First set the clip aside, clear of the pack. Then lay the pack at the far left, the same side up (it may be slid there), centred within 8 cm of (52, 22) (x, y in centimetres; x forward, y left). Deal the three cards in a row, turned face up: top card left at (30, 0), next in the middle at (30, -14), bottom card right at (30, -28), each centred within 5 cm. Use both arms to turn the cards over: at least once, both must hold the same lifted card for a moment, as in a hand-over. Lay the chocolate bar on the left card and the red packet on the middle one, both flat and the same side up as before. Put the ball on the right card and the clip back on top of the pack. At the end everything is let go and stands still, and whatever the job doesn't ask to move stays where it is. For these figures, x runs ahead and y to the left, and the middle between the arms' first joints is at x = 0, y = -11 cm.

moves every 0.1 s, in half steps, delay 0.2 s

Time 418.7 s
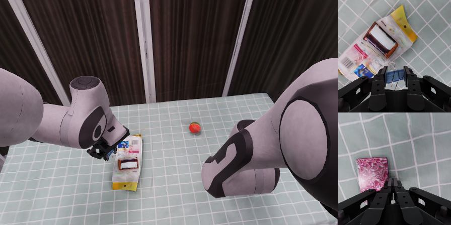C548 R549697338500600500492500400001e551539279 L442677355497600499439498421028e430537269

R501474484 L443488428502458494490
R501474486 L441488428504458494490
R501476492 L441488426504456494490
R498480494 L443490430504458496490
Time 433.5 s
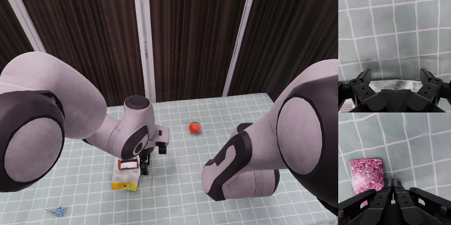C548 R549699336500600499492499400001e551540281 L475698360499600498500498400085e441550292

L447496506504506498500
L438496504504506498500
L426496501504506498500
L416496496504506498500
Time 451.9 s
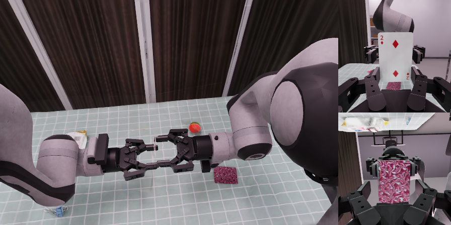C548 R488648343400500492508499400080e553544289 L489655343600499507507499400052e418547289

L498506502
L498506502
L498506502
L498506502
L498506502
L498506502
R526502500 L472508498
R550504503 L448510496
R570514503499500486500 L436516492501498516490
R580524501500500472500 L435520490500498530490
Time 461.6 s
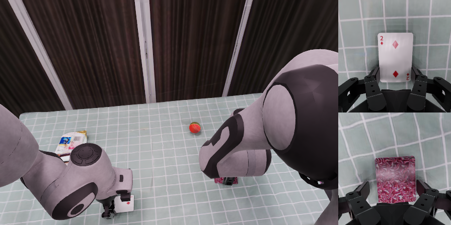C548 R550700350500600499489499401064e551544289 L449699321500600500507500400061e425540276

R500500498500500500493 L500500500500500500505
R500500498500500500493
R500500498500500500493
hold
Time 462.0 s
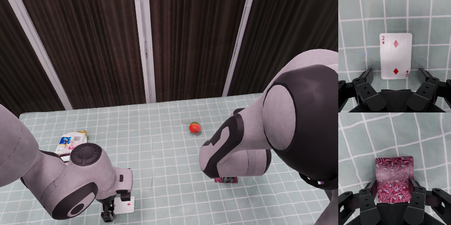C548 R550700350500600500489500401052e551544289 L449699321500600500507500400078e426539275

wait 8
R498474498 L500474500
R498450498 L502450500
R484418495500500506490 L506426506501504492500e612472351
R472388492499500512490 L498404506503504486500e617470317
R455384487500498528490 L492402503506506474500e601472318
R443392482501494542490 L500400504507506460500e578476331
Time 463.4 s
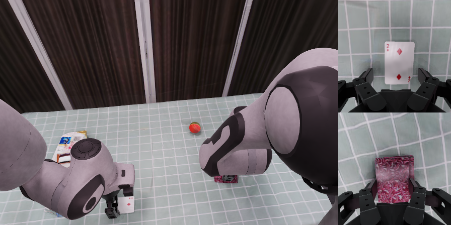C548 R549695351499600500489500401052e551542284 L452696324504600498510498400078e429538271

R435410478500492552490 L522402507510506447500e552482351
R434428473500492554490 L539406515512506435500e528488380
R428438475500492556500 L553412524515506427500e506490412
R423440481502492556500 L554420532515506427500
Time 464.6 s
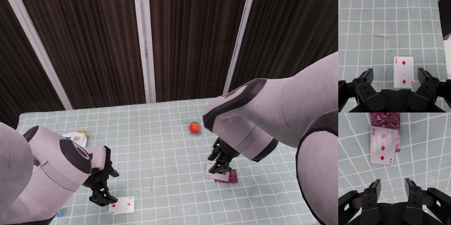C548 R534680348463593497492494400042e551537270 L455680328542591503509499400078e435535252

R494504500500502496509 L502498496499502492500
R496510504501506488509 L500492498501502484500
R501522508500510476520 L496480506502502468500
R503532510498514466512 L489470513505502456500
R503540510499516460522 L482462523506500448500
R501542510499516458511 L480460529508498446500
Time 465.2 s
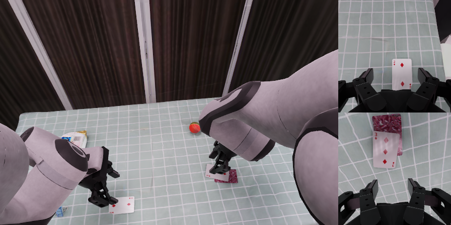C548 R536682349473596499486495401062e550537272 L455679327551586501507497400078e434535252

R499546508498516464517 L482462531508498444500
R500548506498514470507 L486466531506500444500
R504560504499510482507 L486470533506500444500
R506572506499506492500 L486472535506500444500
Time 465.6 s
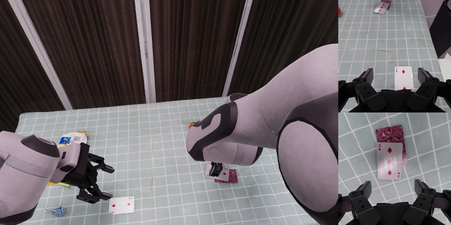C548 R536688351494600500478498403080e548539278 L452671329571570504507499400078e429535256

R505566508 L484472533506500444500
R505556508 L482472531506502444500
R503536512 L480472531506502444500
R499520514 L478470529506502444500
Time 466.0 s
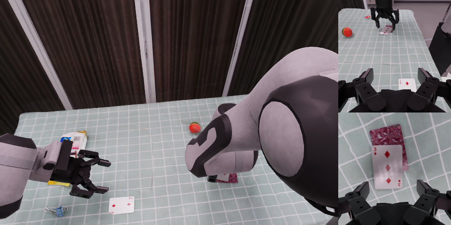C548 R537697350498600499475499403080e547542285 L451666332587549506508499400078e421537265

R499508514 L476472526506504446500
R499502512 L478476523505504452500
R499500510 L479480517507504458500
R499500508 L481484513506504464500
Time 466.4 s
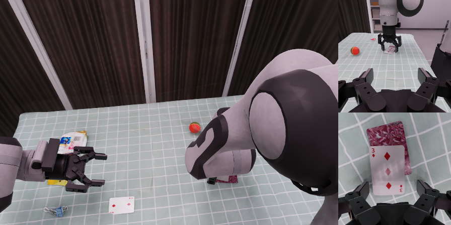C548 R537700351498600499475499403080e547544289 L449661336596526508509499400078e412541275

R499500508 L483484509506506468500
R499500508 L483482507506506470500
R499500508 L484484505506506474500
R500500506 L484486505505504478500
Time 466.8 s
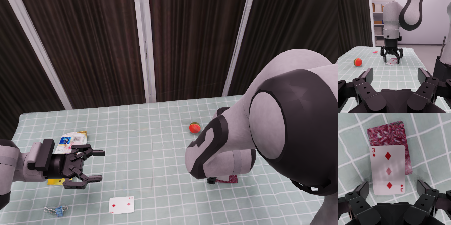C548 R537700351498600499475499403080e547544290 L447658338599511508508498400078e406545281

L486488503505504480500
L486490499505504484500
L488492497507504488500
L490494497507504492500
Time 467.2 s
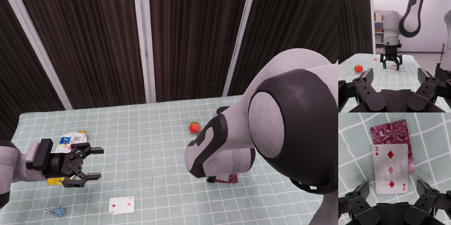C548 R537700352498600500475499403080e547544290 L447657339600504508508498400078e403548285

L490494495506504494500
L490494495504504494500
L490494495504504494500
L490494495504504494500
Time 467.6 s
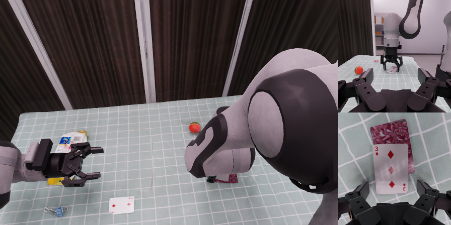C548 R537700352498600500475499403080e547544290 L446657339600503508508499400078e402549285

L490494495504504494500
L490494493504504494500
L492496495504502494500
L494498498
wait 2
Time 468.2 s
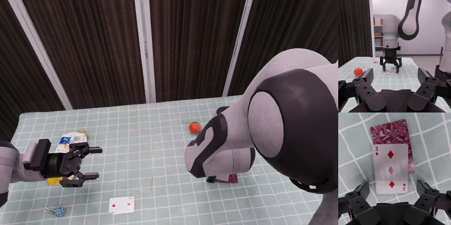C548 R537700352498600500475499403080e547544290 L445656339600501507507500400078e401549285

hold
hold
hold
hold
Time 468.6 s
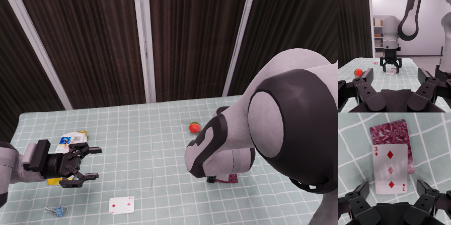C548 R537700352498600499475499403080e547544290 L445656339600500507507500400078e401549286

hold
hold
hold
hold
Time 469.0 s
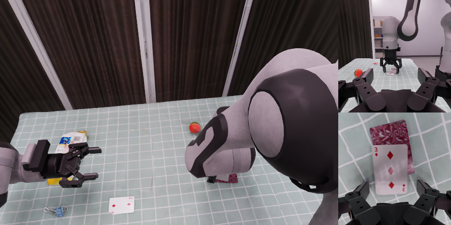C548 R537700352498600499475499403080e547544290 L445656339600500506506501400078e400549286

hold
hold
R500498500500498500465
R500498500500500500465
R500498500502500500466
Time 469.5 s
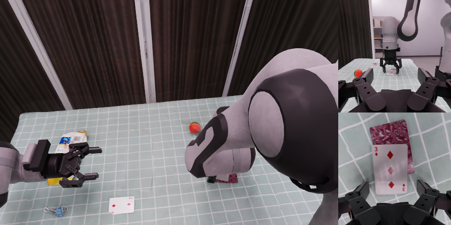C548 R537700352498600499475499403079e547544290 L445656339600499506506501400078e400549286

R500498500502500500481
R500502496500500500493
R498502494500500500493
R500502494500500500493
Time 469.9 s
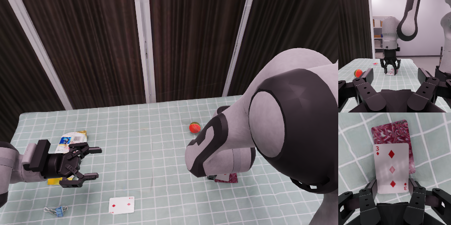C548 R537700352498600500475499403052e547544290 L445656339600499506506501400078e400549286

R500502494
R500502494
R500502494
R500502494
R500502494
R500502494
R500502494
R500502496
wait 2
R500476498
R498450498
R475418484500496500490
R452388473502492500490
R429400459502488500490
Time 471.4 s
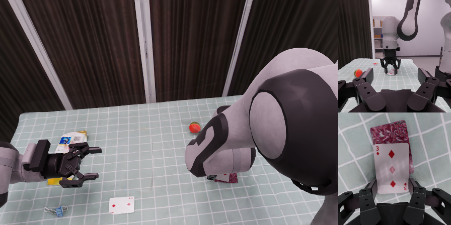C548 R537698352498600498476498403052e547543286 L445656339600499506506501400078e400549286

R413426448504488498490
R408456442502488498490
R431480453502494500490
R433490455500494500490
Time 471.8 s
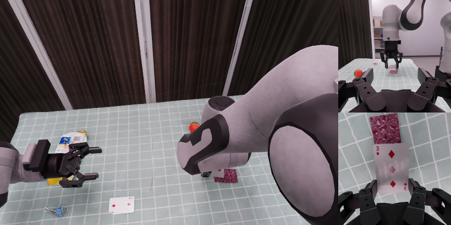C548 R526686347498600499484499401052e546538275 L445656339600499506506501400078e400549286

R431492459500494500490
R419490456502494500490
R432488467
R428488463502496500490
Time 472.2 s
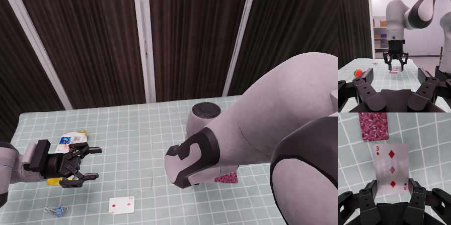C548 R517686341499600498490498400052e544537272 L445656339600500506506501400078e400549286

R426486463504494500490
R417486458504492500490
R434486465504494500490
R430486463504494500490
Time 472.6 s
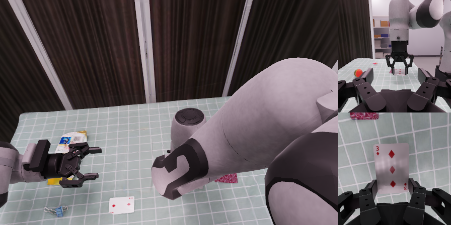C548 R506687336499600498496498400052e542537271 L445656339600500506506501400078e400549286

R428486463504494500490
R419488458504492502490
R434488469504496502490
R430498469504494502490
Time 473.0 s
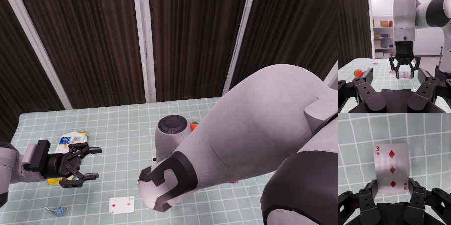C548 R496686330499600498502498400052e540537269 L445656339600500506506501400078e400549286

R430506473504494502490
R433510479504494502490
R443528486
R454542495
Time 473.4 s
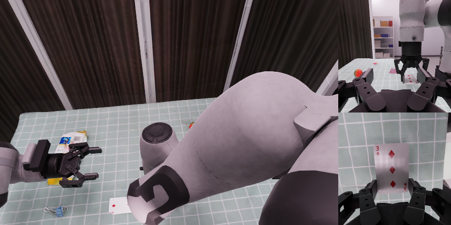C548 R489686324499600498508498400052e538538269 L445656339600500506506501400078e400549286

R464550502
R468552504500506504490
R471540508500506502490
R473532510500506502490
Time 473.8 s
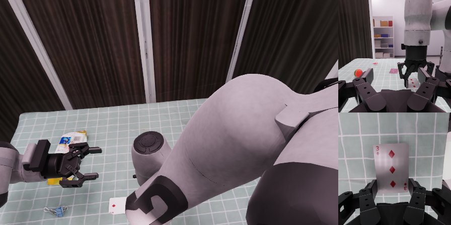C548 R486691322500600499510499400052e536539272 L445656339600500506506501400078e400549286

R475526512500506502490
R475524512502506504490
R477524512502506504490
R477526510502504504490
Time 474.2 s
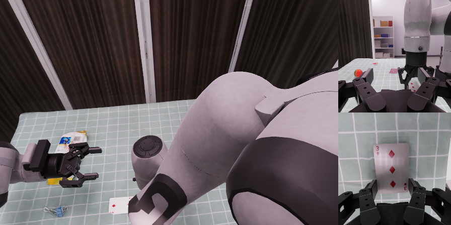C548 R485695322500600498509498400052e534541277 L445656339600500506506501400078e400549286

R477528510
R477524510
R477518510502506502490
R477514510502506502490
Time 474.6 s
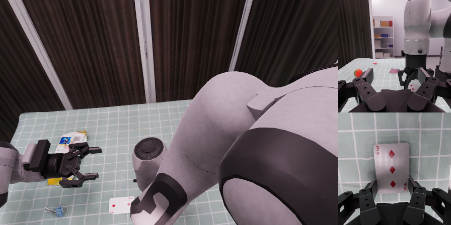C548 R485697322499600498510498401052e533542279 L445656339600500506506501400078e400549286

R477510510502506502490
R479508511502506502490
R479506511
R479508511
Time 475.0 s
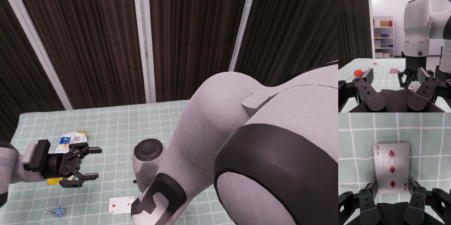C548 R485698322499600498509498400052e532542281 L445656339600500506506501400078e400549286

R479508511
R479508511
R479508511
R481508511
R481508509
R487506507
R492504505
R494502506
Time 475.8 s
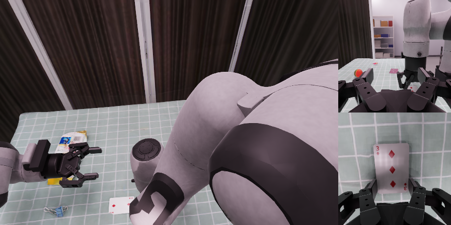C548 R483698323499600499508499400052e531543281 L445656339600500506506501400078e400549286

R496502504
R496502504
R496502502
R496502502
R496502502
R498502502
hold
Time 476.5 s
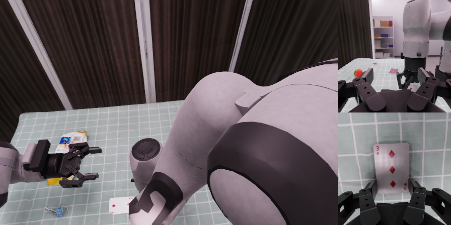C548 R483698323499600499507499400052e531543282 L445656339600500506506501400078e400549286

hold
hold
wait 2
R500500500500500500528
R500500500500500500528
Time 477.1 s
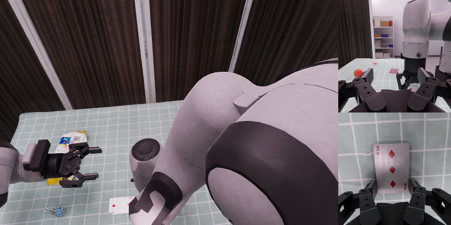C548 R483699323499600499507499400052e531543282 L445656339600500506506501400078e400549286

R500500500500500500528
R500500500500500500517
hold
hold
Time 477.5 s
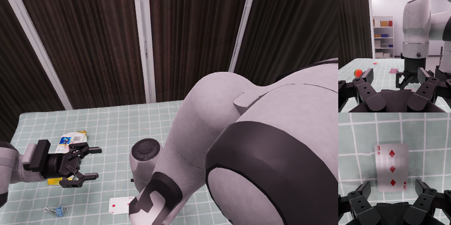C548 R483699323498600499507499400080e531543282 L445656339600500506506501400078e400549286

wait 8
R500472500
R500444500
R533420510
R571400521500502500500
R604414529500502498500
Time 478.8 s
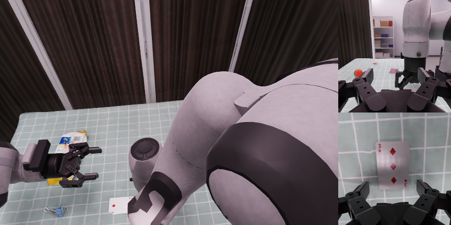C548 R481696324498600499506499400080e532542280 L445656339600500506506501400078e400549286

R624440526500504498500
R627468515
R600486501
R594494500496502498500
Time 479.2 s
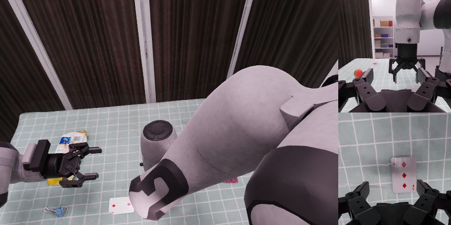C548 R494687331498600501504501400080e538538273 L445656339600500506506501400078e400549286

R592494504498504500500
R600492511
R586490508
R588488510500502502500
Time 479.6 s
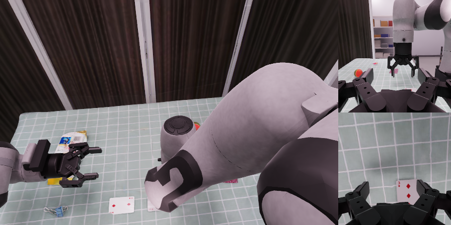C548 R506689334499600499502499400080e541538272 L445656339600500506506501400078e400549286

R590488510500504502500
R597490513
R582490506
R584490508502502504500
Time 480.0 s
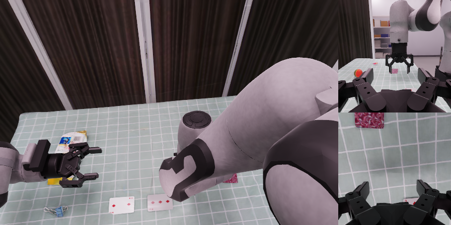C548 R518689339500600499500499400080e544538273 L445656339600500506506501400078e400549286

R584492508502502504500
R591494512502504504500
R576494507
R578498509
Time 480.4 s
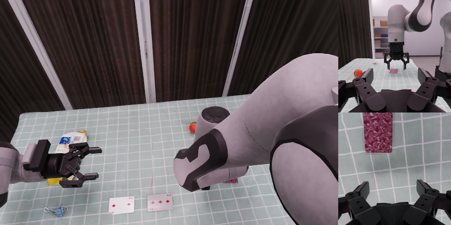C548 R530689342500600499499499400080e546538274 L445656339600500506506501400078e400549286

R577502513500502504500
R579504517500502504500
R563506514
R545522513
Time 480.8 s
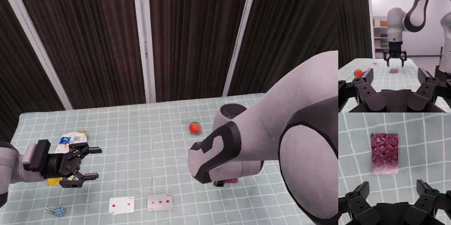C548 R541689345500600499497499400080e549538275 L445656339600500506506501400078e400549286

R529534510
R520542507500500504500
R516544505
R512532503
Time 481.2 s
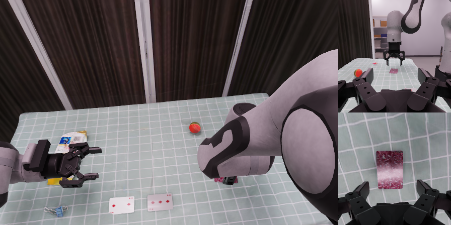C548 R547692347500600500496500400080e550539278 L445656339600500506506501400078e400549286

R510526503
R508520503
R506518502
R506518502
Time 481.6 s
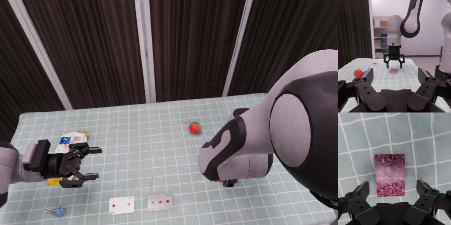C548 R548697347500600499496499400080e551541284 L445656339600500506506501400078e400549286

R506518500
R506516500
R506512500
R504508500
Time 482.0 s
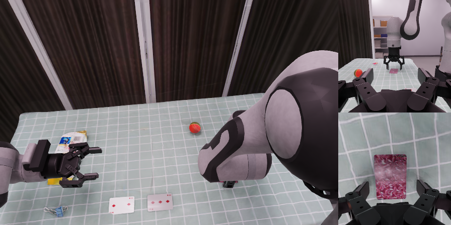C548 R548699347500600500496500400080e551543287 L445656339600500506506501400078e400549286

R504506502
R504504502
R504502500
R504502500
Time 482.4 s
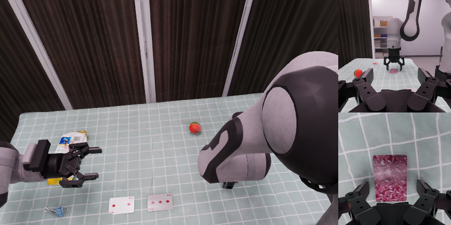C548 R549700347500600499496499400080e551543288 L445656339600500506506501400078e400549286

R504500500
R504500500
R504500500
R504500500
R504500500
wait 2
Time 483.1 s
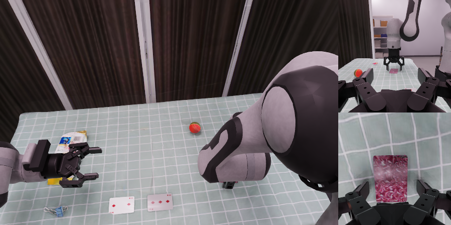C548 R549701347499600499495499400080e551543288 L445656339600500506506501400078e400549286

hold
hold
hold
hold
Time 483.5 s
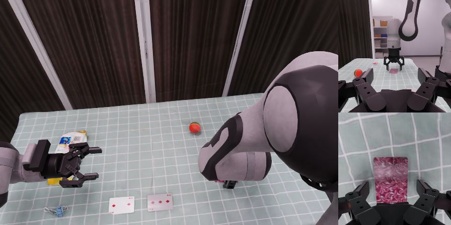C548 R549701347498600499496499400080e551543288 L445656339600500506506501400078e400549286

hold
hold
hold
R500500500500500500474
R500500500500500500474
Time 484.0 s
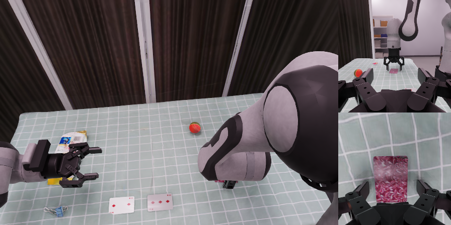C548 R549701347498600499496499400080e551543288 L445656339600500506506501400078e400549286

R500500500500500500474
R500500498500500500490
R500506494
R500506494
